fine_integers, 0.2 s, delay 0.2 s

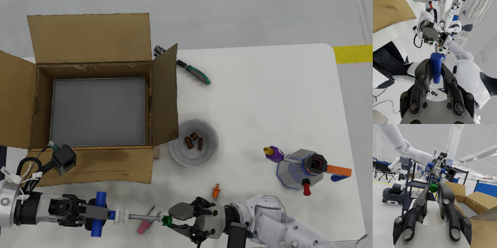R 282 44 257, 5 85 52, 96 -20 22, 17. L 304 170 318, -15 -95 -28, 14 -30 94, 19. Camera 302 16 970, 24 -2 -97, -6 -100 0
28152,4448,25694,-7440,-9106,-17078,1728,30386,17018,31826,18614,323,-2355,1897

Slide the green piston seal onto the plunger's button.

28292,5947,26362,-7391,-9225,-16887,0,30390,17017,31817,18617,325,-2356,0
